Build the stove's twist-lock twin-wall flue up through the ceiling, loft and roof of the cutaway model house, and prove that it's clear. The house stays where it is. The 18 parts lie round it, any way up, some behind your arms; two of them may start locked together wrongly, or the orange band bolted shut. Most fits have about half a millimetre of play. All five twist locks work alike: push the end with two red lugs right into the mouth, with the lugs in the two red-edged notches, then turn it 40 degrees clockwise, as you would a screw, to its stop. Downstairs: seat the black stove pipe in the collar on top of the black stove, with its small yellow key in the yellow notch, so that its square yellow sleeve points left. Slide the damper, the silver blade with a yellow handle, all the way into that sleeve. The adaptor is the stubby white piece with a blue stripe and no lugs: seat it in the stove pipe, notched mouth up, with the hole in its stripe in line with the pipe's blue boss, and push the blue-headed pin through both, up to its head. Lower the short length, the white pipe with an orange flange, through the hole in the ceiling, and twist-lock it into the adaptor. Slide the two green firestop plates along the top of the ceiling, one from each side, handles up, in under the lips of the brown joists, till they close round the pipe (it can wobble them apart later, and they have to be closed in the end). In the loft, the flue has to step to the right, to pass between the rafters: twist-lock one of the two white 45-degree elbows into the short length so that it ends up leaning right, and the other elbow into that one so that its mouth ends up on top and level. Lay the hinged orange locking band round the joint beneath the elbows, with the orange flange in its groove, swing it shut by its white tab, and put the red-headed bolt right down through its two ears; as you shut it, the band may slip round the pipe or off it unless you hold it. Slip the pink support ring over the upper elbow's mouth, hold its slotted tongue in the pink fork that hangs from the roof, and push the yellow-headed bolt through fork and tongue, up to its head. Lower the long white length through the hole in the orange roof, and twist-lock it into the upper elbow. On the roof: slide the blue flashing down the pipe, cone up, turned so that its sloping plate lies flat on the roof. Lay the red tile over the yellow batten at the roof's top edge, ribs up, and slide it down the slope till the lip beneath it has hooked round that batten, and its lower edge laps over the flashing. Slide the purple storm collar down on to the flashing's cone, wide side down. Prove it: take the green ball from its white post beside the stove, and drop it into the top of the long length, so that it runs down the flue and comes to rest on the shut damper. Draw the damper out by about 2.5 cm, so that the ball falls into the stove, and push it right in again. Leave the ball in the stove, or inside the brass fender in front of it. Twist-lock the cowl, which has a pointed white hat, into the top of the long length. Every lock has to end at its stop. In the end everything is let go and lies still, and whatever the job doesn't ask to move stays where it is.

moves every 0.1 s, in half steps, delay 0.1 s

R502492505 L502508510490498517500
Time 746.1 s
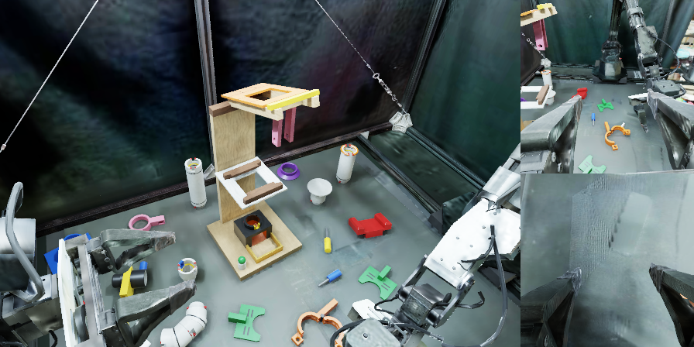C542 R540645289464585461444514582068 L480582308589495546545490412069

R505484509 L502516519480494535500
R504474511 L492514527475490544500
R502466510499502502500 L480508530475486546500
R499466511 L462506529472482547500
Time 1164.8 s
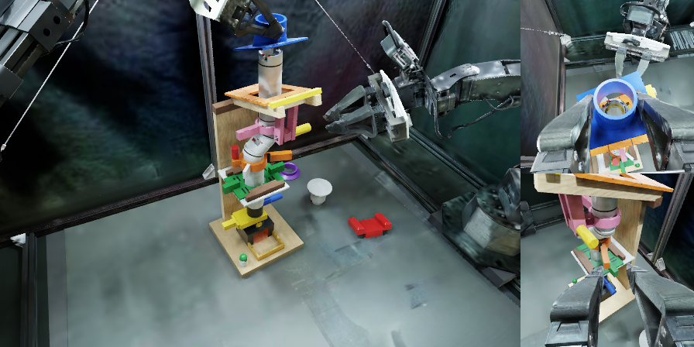C542 R528586378405531499499499600022 L505545379581549532537500407043

L503508499
L501510498
L501520498
L503530499
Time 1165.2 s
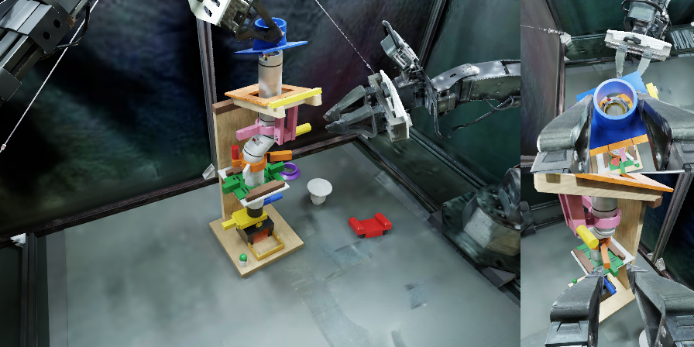C542 R528586378405531499499499600022 L505547379581550533537500407043

L503536499
L503538497
L503538497
L501538498
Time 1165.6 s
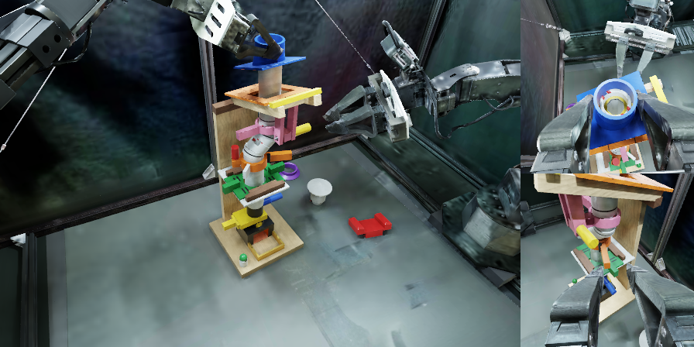C542 R528586378405531499499499600022 L505554379580550533537500407043

L503536499
L503530499
L500526500
L503516499
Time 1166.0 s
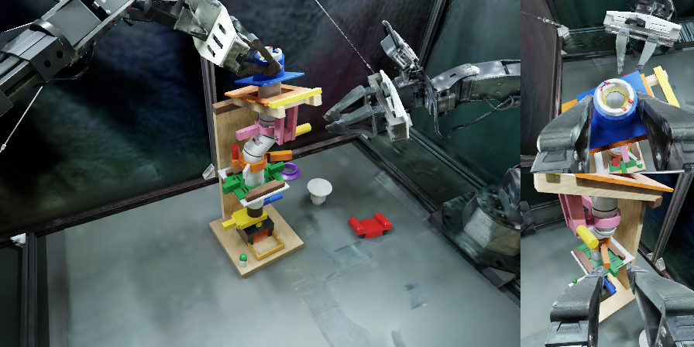C542 R528586378405531499499499600022 L505559379580550533537500407043

L500514500
L503514499
L500516500
L500516500
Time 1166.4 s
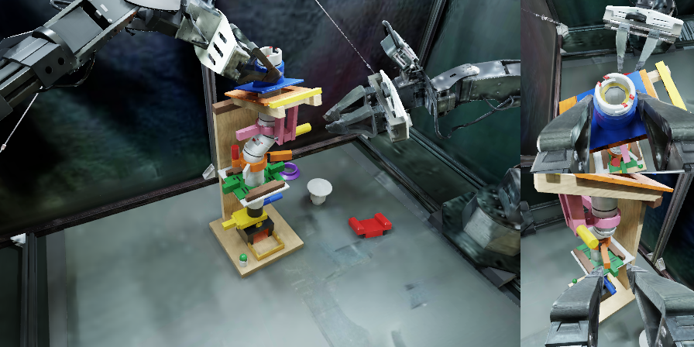C542 R528586378405531499499499600022 L505562379580550533538500407043

L503514499
L502510501
L501506498
L501502498
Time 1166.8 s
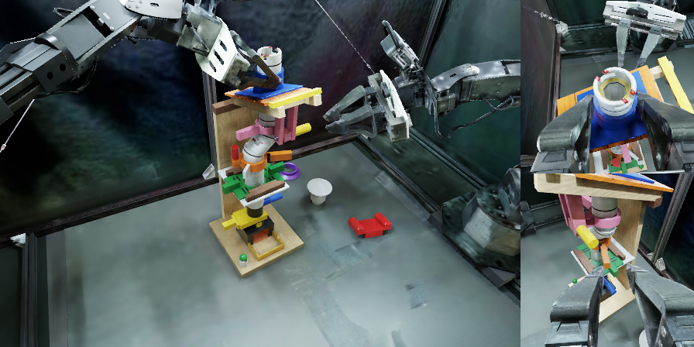C542 R528586378405531499499499600022 L505564379580549533538500407043

hold
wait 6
L500500500500500500516
L500502500500500500516
L502500501500500500514
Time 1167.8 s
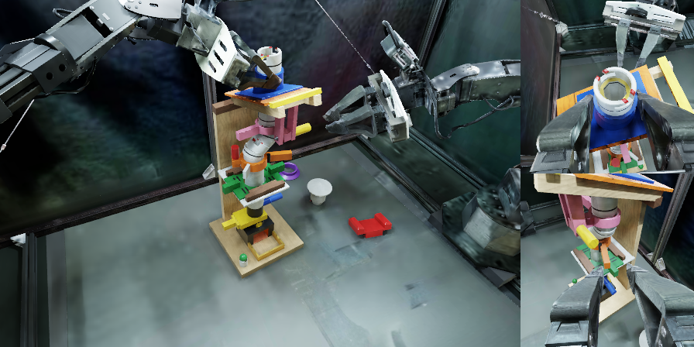C542 R528586378405531499499499600022 L505563378581549533537500407055

hold
hold
hold
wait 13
R510542518504498486537 L491496496
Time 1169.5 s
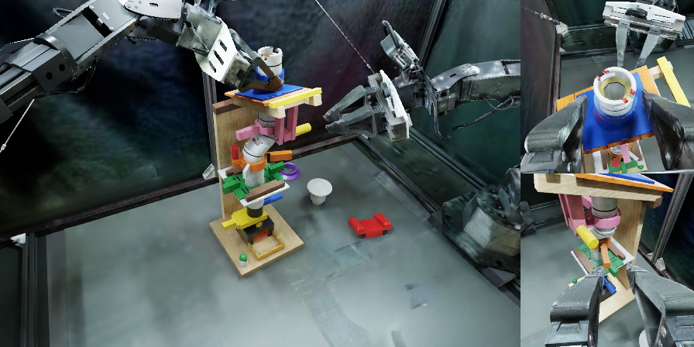C542 R528586378405531499499499600022 L505563378581549533538500407057

R518582533510494474537 L482490492
R532614545508492464524 L467480485
R540624547507492461506 L454470481
R552622539502490461500 L448468483
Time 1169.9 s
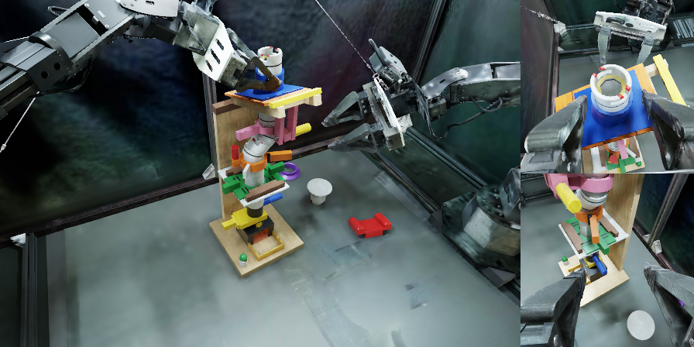C542 R532601384412547497494494600058 L503562377581550532537500407057

R560620532499490460500 L449470486
R572616526494490460500 L466482487
R579614521492490459500 L479492493
R587606511487490461500 L489498495
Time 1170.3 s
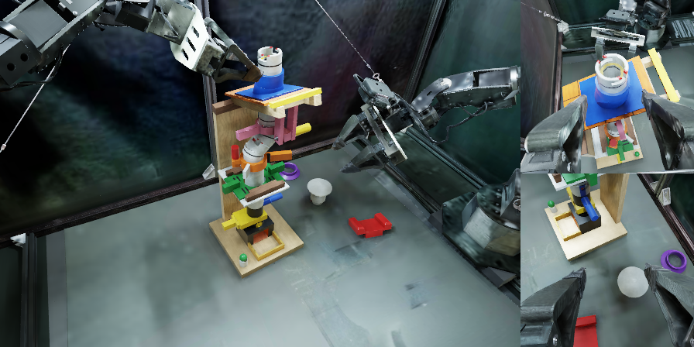C542 R542620389425565491487498599058 L498558375581549532538500407057

R594600506483490461500 L491498496
R602592494478488461500 L491498496
R605586487475488462500 L490496498
R599570477473490468500 L494500499
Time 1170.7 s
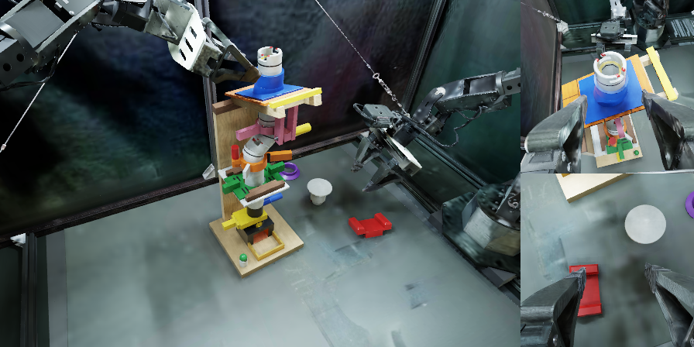C542 R558636390442579479481512597058 L497558375581549532537500407057

R590558471473492472500
R577542472475494478500
R566532471478494481500
R541520477485496489500
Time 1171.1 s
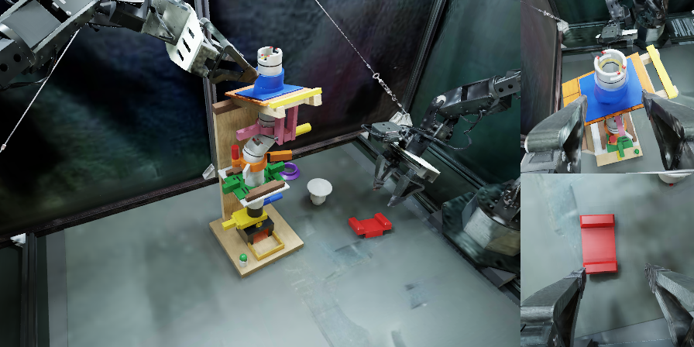C542 R571644387455583466480527594058 L497558374581550532537500407057

R524512482492498494500
R512506488495500497500
R509506489
R509506491
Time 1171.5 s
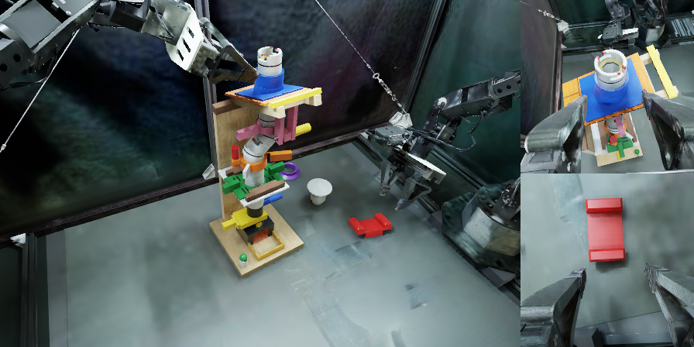C542 R573644386456583464480529593058 L497558374581549533537500407057

R509506489
R505502494
R502502496
hold
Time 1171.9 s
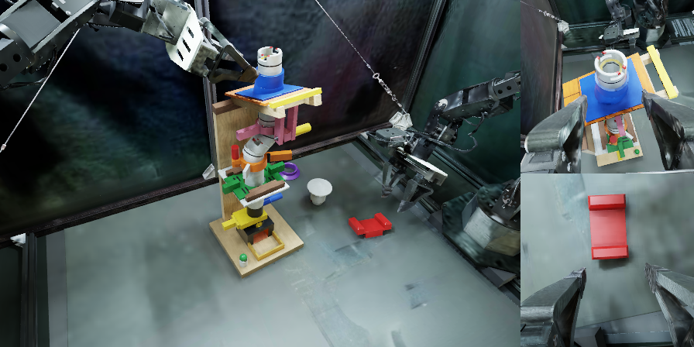C542 R574645385457582463480531593058 L497558374581549533537500407057

hold
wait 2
R493514492
R487526485498498499500
R482528481
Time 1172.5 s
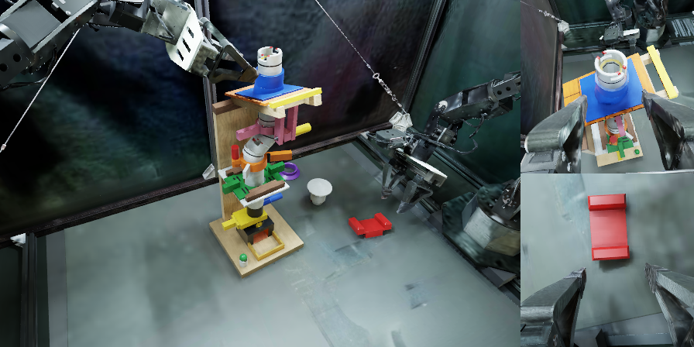C542 R573647385457582463481531593058 L497558375581549533537500407057

R483524479
R488520483
R491516487
R492516490
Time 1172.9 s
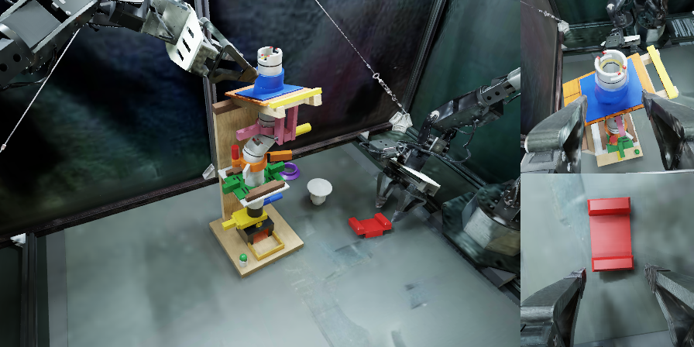C542 R571651382457582462480532593058 L497558375581549533537500407057

R492514490
R492514488
R492514488
R494512489
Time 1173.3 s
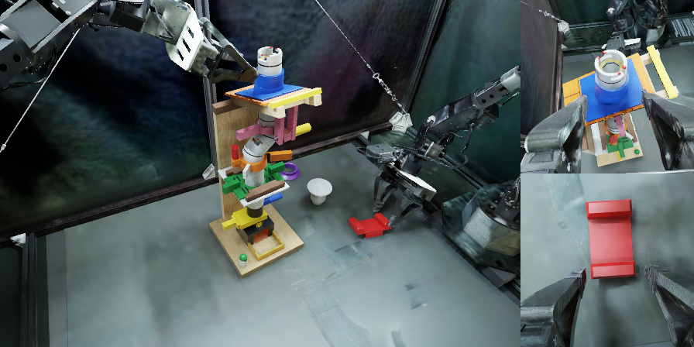C542 R569653381457582462480532593058 L497558375581549533537500407057

R497506492
R498500495
R500500496
R500500496
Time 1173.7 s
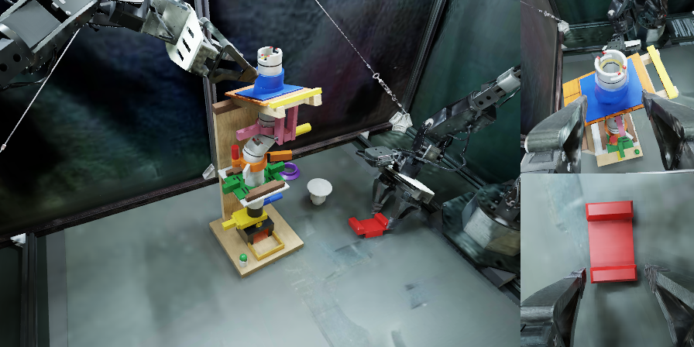C542 R569654381457582462480532593058 L497558375581549533537500407057

R500500496
R500500496
hold
hold
hold
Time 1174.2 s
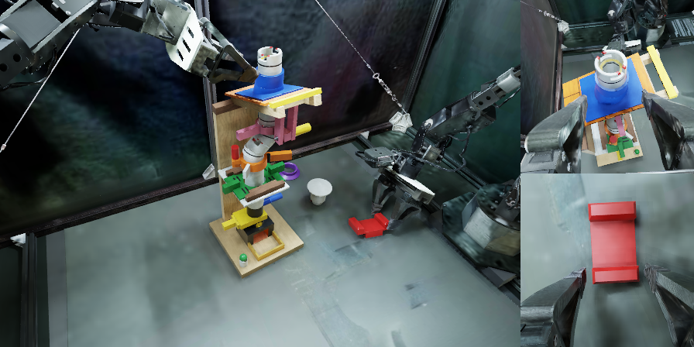C542 R569654380457582462479532592058 L497558374581549533537500407057

hold
R500500500499500502460
R500500500499500502460
R500500500500500500460
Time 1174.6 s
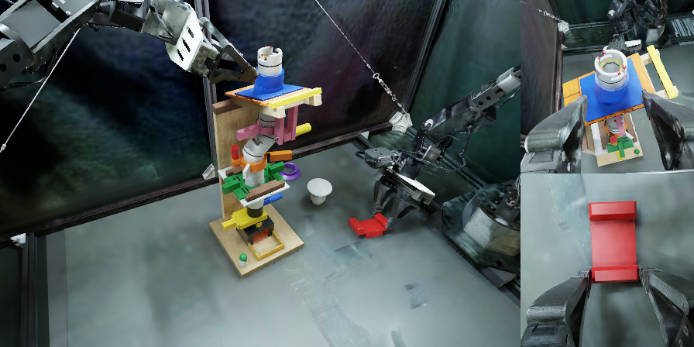C542 R569654380457582462479532592045 L496558374581549533537500407057

R500500500498502499460
R502500501498500499460
hold
hold
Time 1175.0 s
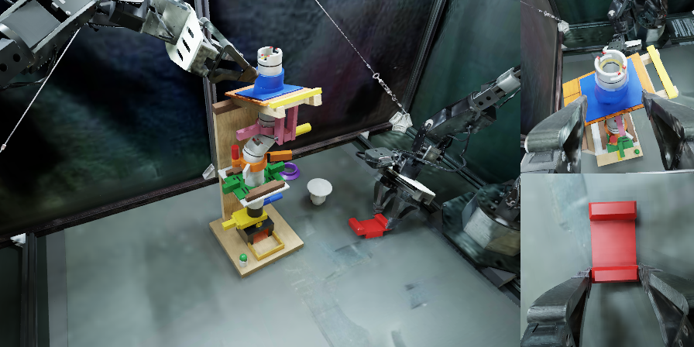C542 R569654380458582461478532592045 L496558374581549533537500407057

hold
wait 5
R495480506504502502490
R490460508
R461448533516502514490
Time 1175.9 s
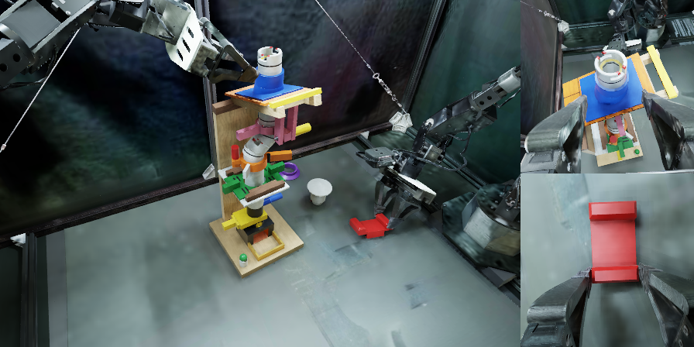C542 R569652380458582462480533592045 L496558374581549533537500407057

R434448553527502523490
R432456552527502523490
R442462539522502519490
R450464532520502518490
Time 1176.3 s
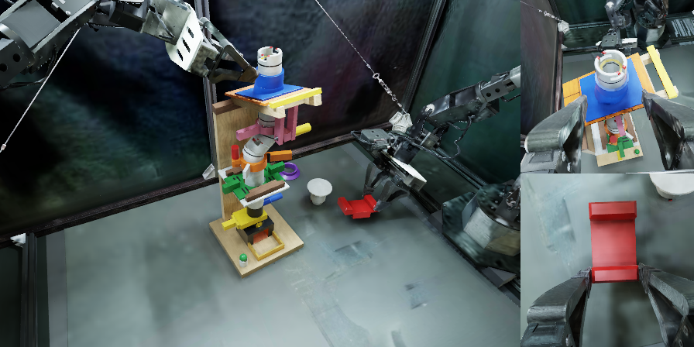C542 R561645388449582474481519596045 L496558374581549533537500407057

R451462530518502517490
R444452536521502521490
R436444539524504524490
R424430546529506529490
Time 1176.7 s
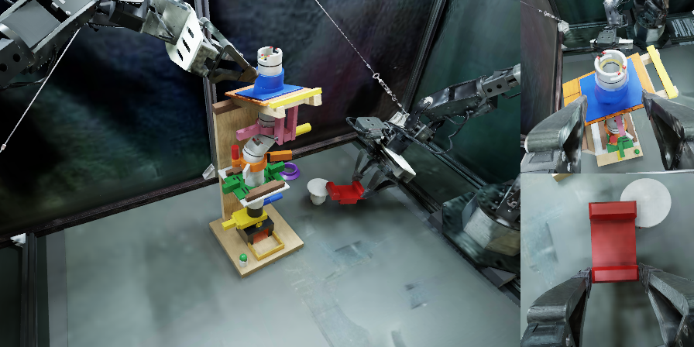C542 R554640395441579484483507598045 L496558374581549533537500407057

R415418551531508532490
R410404558532510535490
R406394560533514537490
R411386560533518537490
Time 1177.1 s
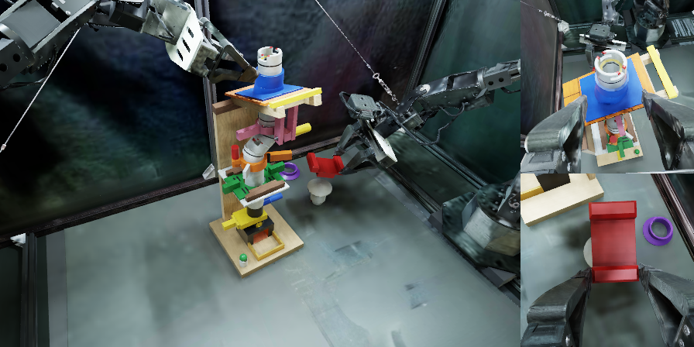C542 R540627405427569502490487599045 L496558374581549533537500407057

R412378558533518537490
R421372556532522537490
R426366556530524536490
R436360552526528534490
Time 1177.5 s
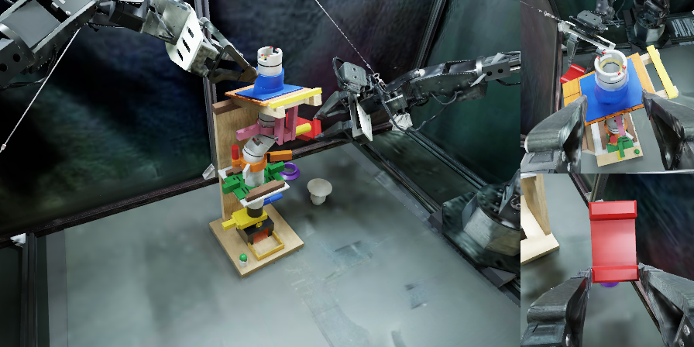C542 R528610416418552524507468594045 L496558374581549533537500407057

R445356552524532533490
R456350548522536530490
R468348547518540528490
R484346539508546521490
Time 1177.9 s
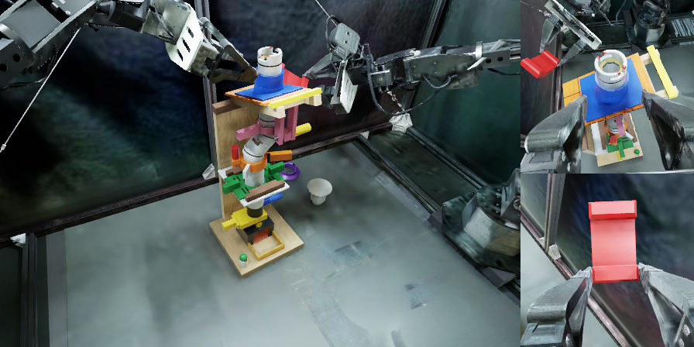C542 R521589426419535548532458585045 L496558374581549533537500407057

R498346532495552515490
R512368508477548507490
R520390485463542499490
R520414456453528487490
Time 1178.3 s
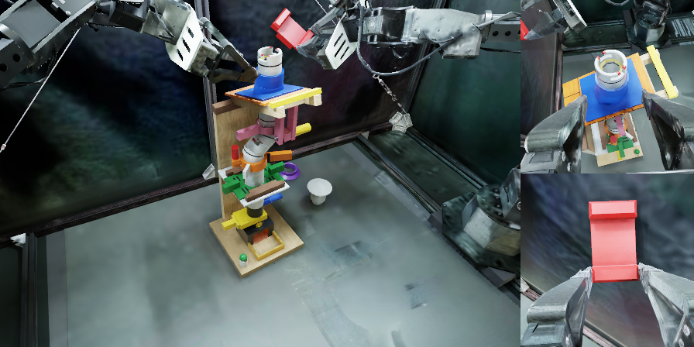C542 R523569432437539568557464574045 L496558374581549533537500407057

R519428434445514481490
R516426422442498482490
R515416419442488482490
R509434442462488491490
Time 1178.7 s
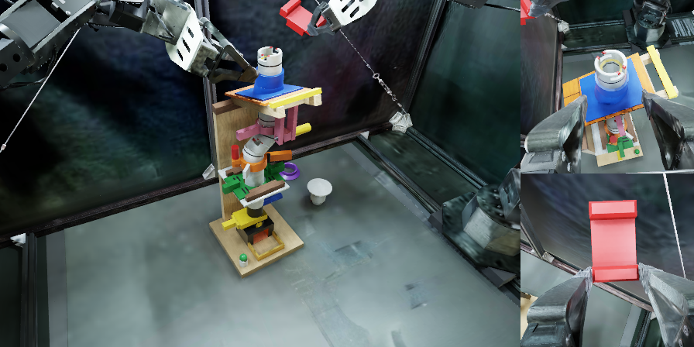C542 R526559421448568552557482580045 L496558374581549533537500407057

R506458472483494499490
R502476490496498505490
R502478496
R502478496502498505490
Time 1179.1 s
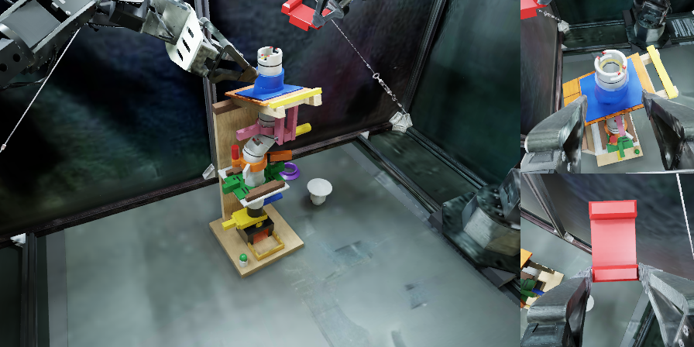C542 R526556417449574545555488583045 L496558374581549533537500407057

R501476498504498506490
R502478496502498505490
R502484496
R503488497
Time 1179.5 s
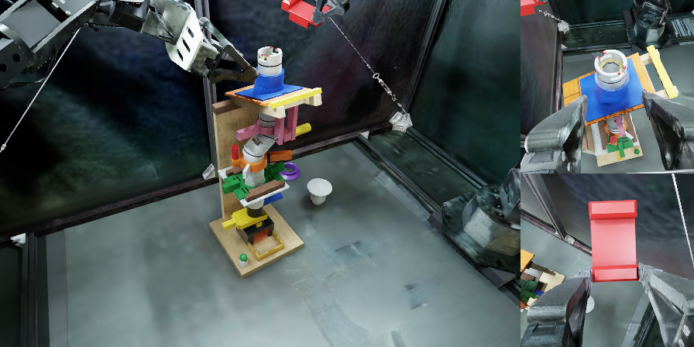C542 R526554417448573545555488583045 L496558374581549533537500407057

R503492497
hold
hold
hold
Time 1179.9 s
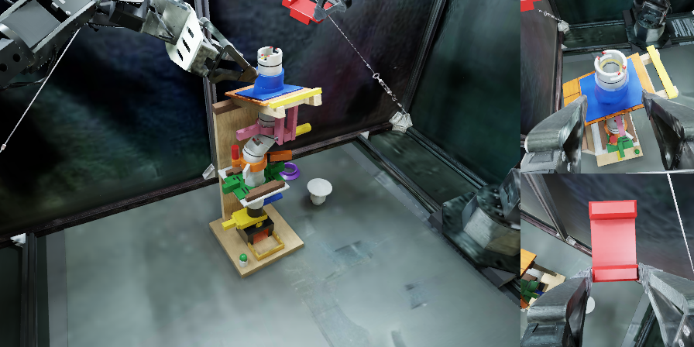C542 R527553417447572545555489583045 L496558374581549533537500407057

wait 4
R500482476485484493490
R499462449471470487490
R491468430464458483490
R480484418465450484490
R472498412472444485490
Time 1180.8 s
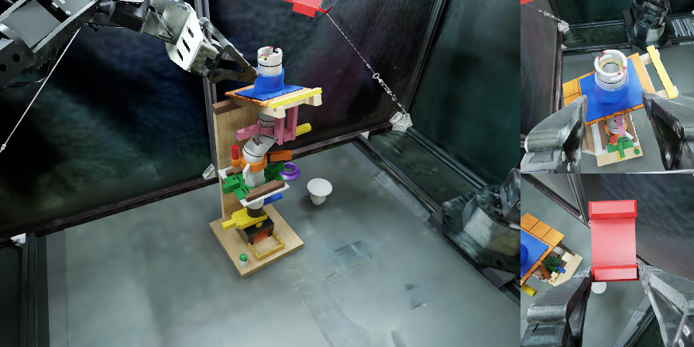C542 R526547406445582519534500594045 L496558374581549533537500407057

R470508411474444486490
R474514422479450488490
R479516431483456490490
R483516441485464493490
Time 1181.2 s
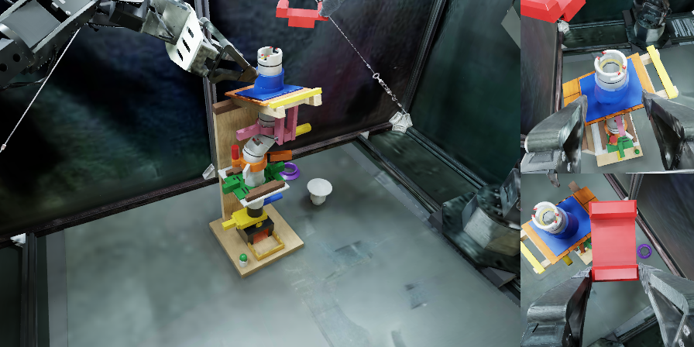C542 R523547394449586494505510599045 L496558374581549533537500407057

R484518444487466494490
R485514451491472496490
R488514459493478497490
R490512465494482495490
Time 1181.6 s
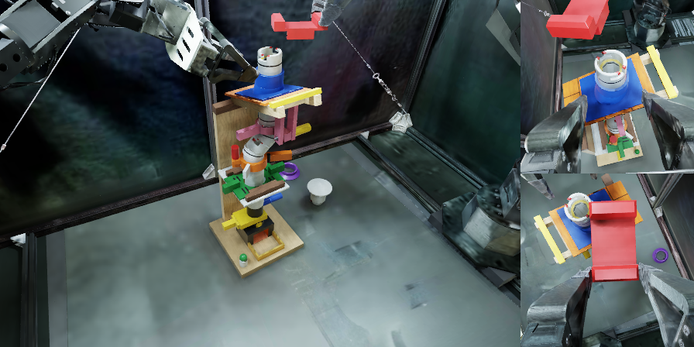C542 R521548388452586482490515598045 L496558374581549533537500407057

R491512467494482495490
R491514467494482495490
R491514467493482497490
R490514465493480497490
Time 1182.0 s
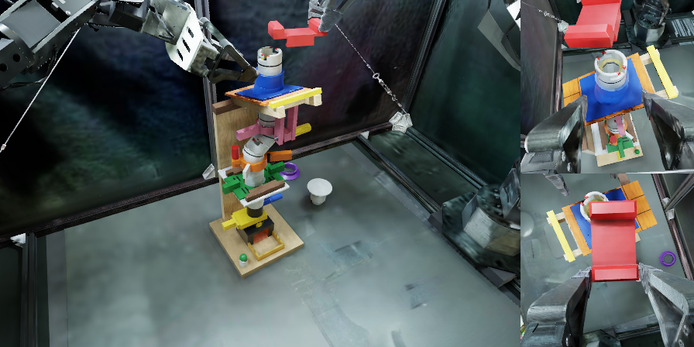C542 R520549384455586476482518597045 L496558374581549533537500407057

R492512465493482497490
R492514465493482497490
R493514464493480497490
R493512464493480497490
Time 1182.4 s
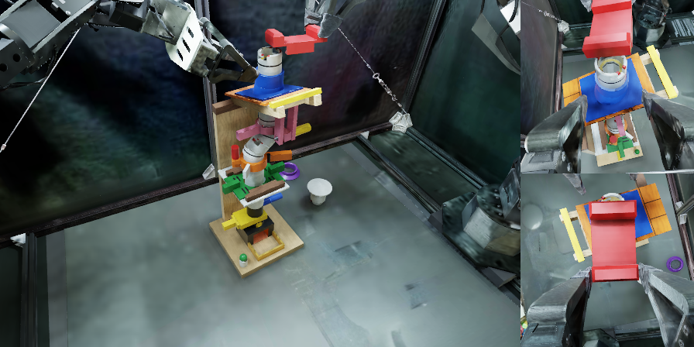C542 R519550381458586470474521594045 L496558374581549533537500407057

R493514464493480497490
R493514464493480497490
R493512464493480497490
R493516462494480495490
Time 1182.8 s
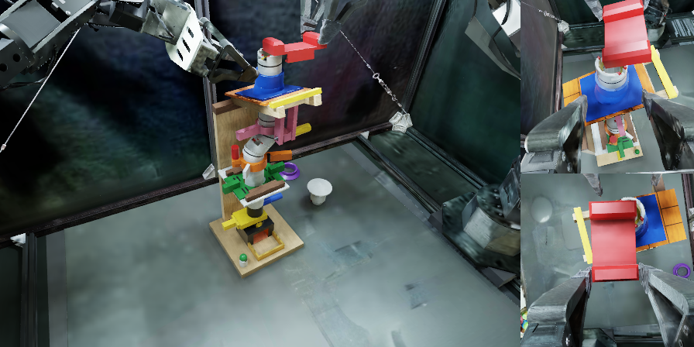C542 R519551377461585464465523591045 L496558374581549533537500407057

R491518456492476494490
R492522455492476494490
R494522455492478494490
R493526457493480492490
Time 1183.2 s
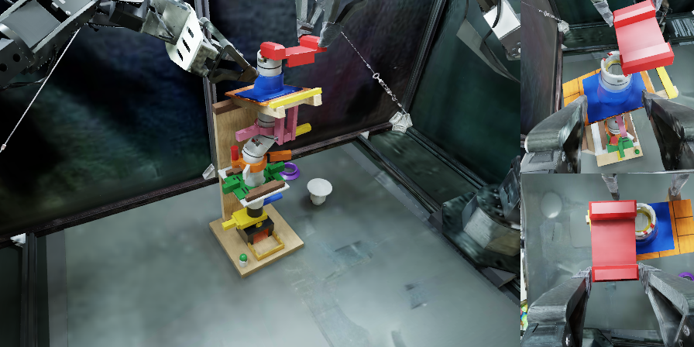C542 R518551373464583458457525587045 L496558374581549533537500407057

R495528458491480491490
R495526467493484490490
R496526474495490491490
R499514484496494494490
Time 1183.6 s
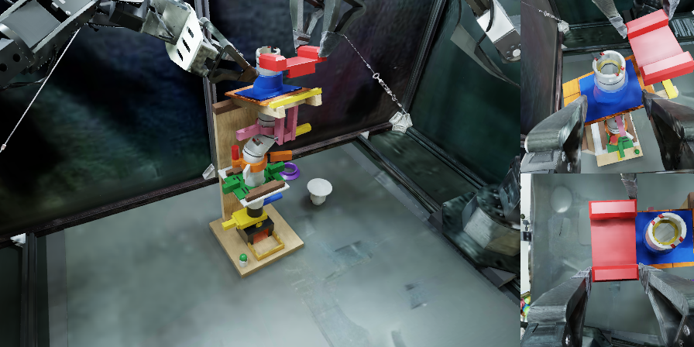C542 R517553369469583454451528583045 L496558374581549533537500407057

R499510488497496497490
R501508489497496497490
R501508489
R499506488
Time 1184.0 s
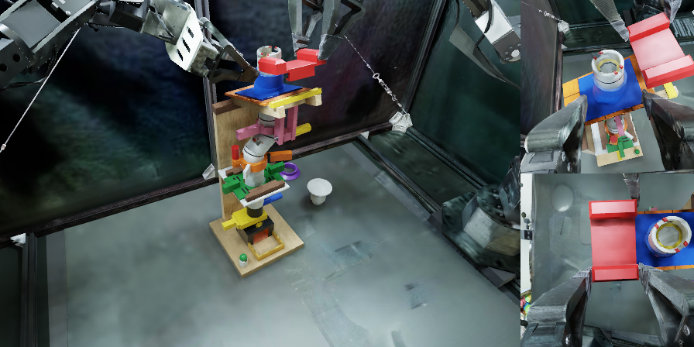C542 R517553369470583453451529582045 L496558374581549533537500407057

R500508491
R500506496
hold
hold
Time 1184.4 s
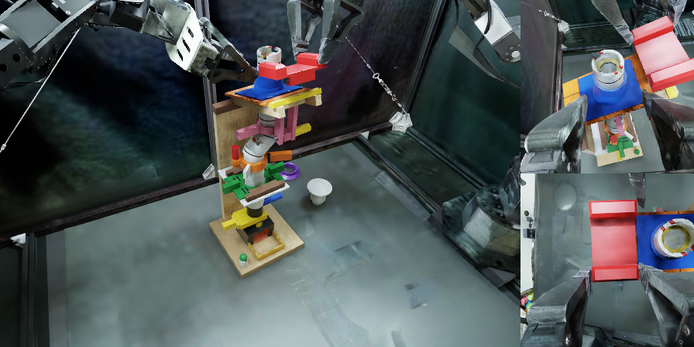C542 R517554368471583452450530582045 L496558374581549533537500407057

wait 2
R503510499
R504518495501498498490
R509514495
R510510493
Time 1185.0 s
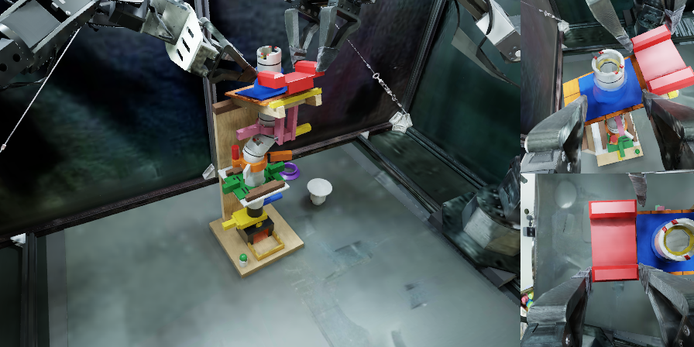C542 R517558367474583451450531581045 L496558375581549533537500407057

R509506495
R509506495
R509506495
R509506495
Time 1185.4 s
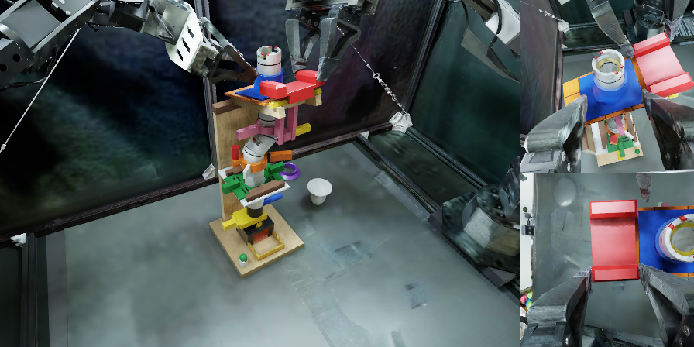C542 R518561367474583451450531581045 L496558375581549533537500407057

R506500496
R507496499
R506492501
R506490501
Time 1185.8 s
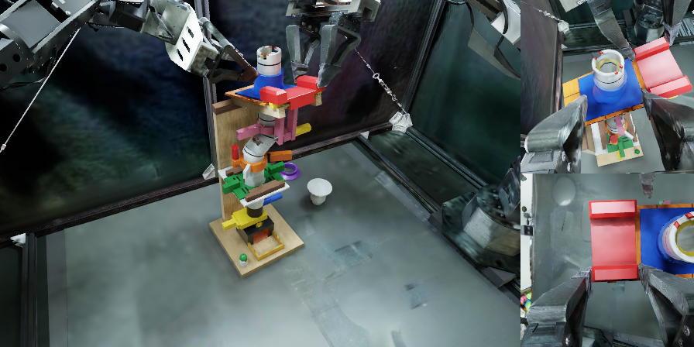C542 R518562366474583452450531581045 L496558375581549533537500407057

R505490498
R504492500
R504494500
R504494500
R503496499
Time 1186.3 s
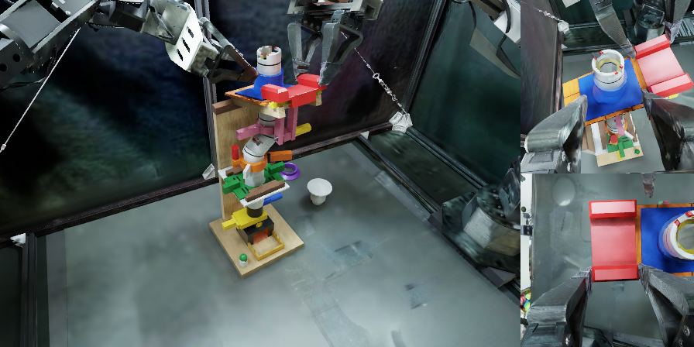C542 R518561366473583452450530581045 L496558375581549533537500407057

hold
hold
R501504498
R502506496
R500504500
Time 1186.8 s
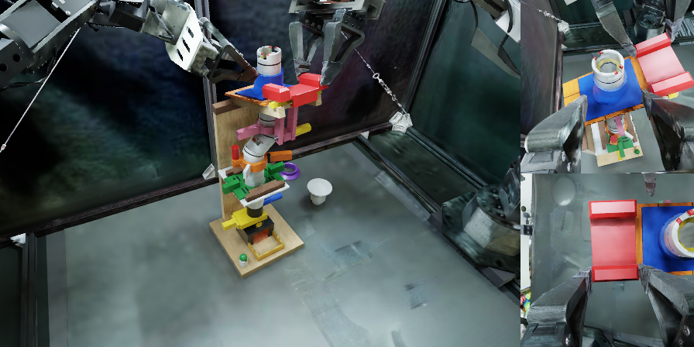C542 R519562366473584452450530581045 L496558374581549533537500407057

R497502503
R495502506
R496504509
R496504509
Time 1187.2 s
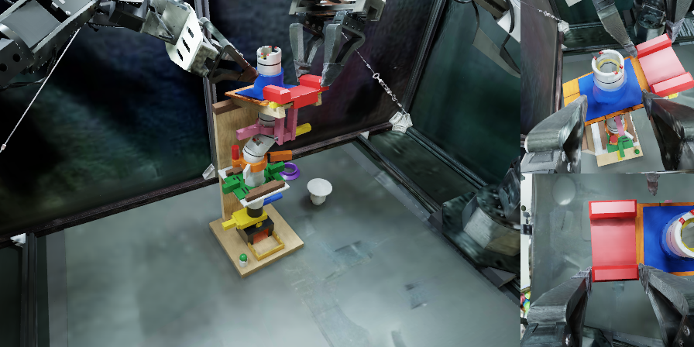C542 R519562366473584452449530581045 L496558374581549533537500407057

R495502506
R495504506
R495504506
R495502506
R495504506
R497500505
R497500503
